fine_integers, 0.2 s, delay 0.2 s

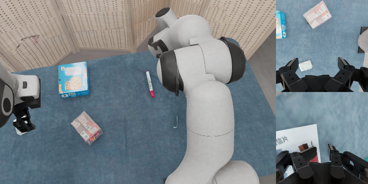R 595 -426 14, -26 -42 -87, -51 -70 49, 28. L 328 248 293, -2 0 -100, -100 0 2, 85. Camera 9 -48 999, 42 -9 -90, -20 -98 0
59474,-42597,1401,25124,-8039,-1692,2769,32767,24795,29258,22095,-22111,-306,8491

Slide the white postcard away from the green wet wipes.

57954,-40593,1988,25066,-8095,-2199,2782,32764,24794,29255,22094,-22111,-307,8490
